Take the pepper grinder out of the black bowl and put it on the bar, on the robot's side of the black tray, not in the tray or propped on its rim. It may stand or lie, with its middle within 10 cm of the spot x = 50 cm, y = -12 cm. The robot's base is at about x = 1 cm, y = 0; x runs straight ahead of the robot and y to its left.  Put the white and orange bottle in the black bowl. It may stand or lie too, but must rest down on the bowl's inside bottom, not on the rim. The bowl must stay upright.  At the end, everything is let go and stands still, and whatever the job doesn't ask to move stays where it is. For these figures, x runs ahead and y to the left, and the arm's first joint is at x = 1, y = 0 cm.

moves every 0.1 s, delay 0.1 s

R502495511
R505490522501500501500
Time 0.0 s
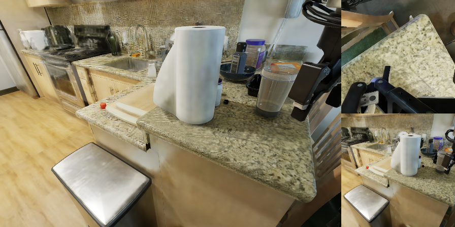C531 R567540312507600505407508465089e659452241

R510481547504500502500
R513473569506500503500
R516469584508500503500
R516469591508499503500
R516471593509499504500
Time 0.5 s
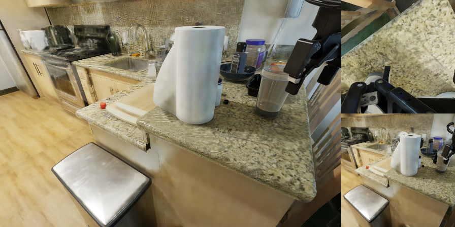C531 R573532333502599512406506467089e658452244

R515473593510499504500
R515475593511499504500
R515476593511499504500
R515481595512499504500
R515485596512499504500
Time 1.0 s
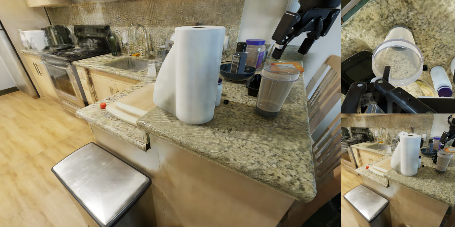C531 R579524363496597523405503468089e654451252

R515491598512499504500
R515495598512499504500
R515497599511499504500
R515497599511499503500
R514496600510499503500
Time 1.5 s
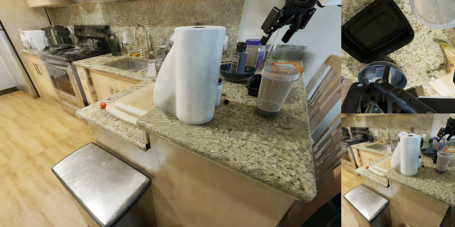C531 R586522396489592538405501469089e649451267

R513494600510499504500
R511493598509499504500
R510493596508499504500
R506494580506499503500
R503495566504499502500
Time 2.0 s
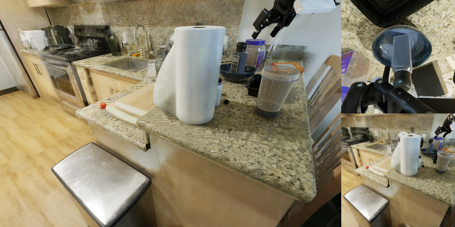C531 R593521428485586548405501469089e644455285

R499495544502499502500
R497494527
R497494515
R498494508
R499495505
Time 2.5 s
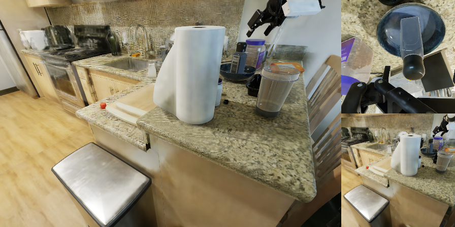C531 R593521441484585551405500470089e641460296

R500496504
R501498503
R501499503
hold
hold
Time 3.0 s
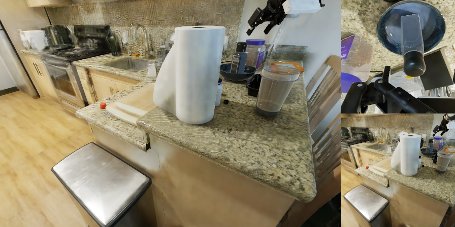C531 R593520442483585550405500469089e641460296

hold
hold
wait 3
R497507508
R493514517
R488526531
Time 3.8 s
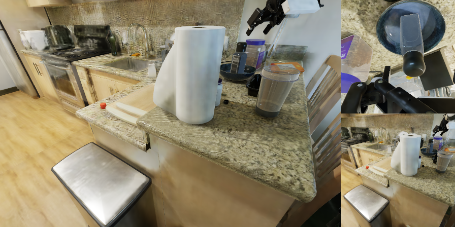C531 R593521443483585550405500468089e640462299

R484536543
R483538548
R483536549
R486526541
R488516533
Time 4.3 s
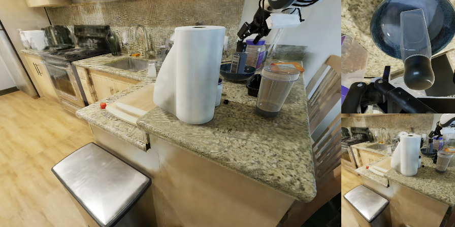C531 R589533454484586548405500468089e637470309

R491506522503500501460
R493499513503500501460
R495497506502500500460
R496496503502500500460
R497497501502500500460
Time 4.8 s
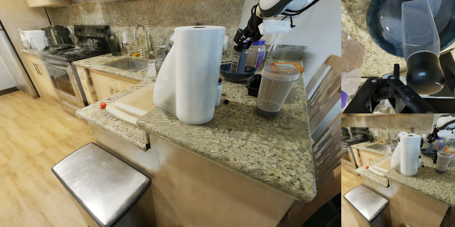C531 R587536460483585549405500468056e635476315

R497498500501500500460
R498498499501500500460
R498498499501500500460
R498490499501500500460
R498483498
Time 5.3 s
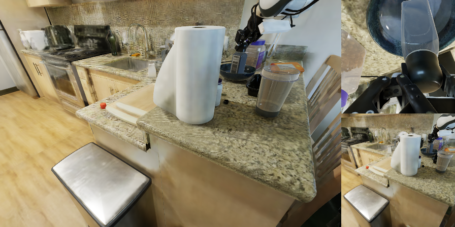C531 R587536460483585549405500468046e635476315

R499465496
R500448494
R501446491
R502450489
R501466491
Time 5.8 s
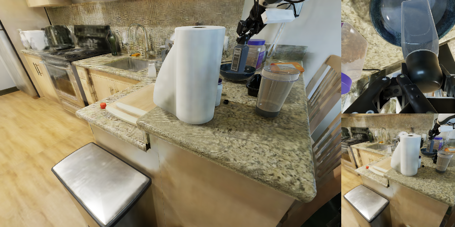C531 R587526460483585549405500468046e635475314

R501481493
R500490496
R500494497
R499494497
R499494497
R499494497
R500494497
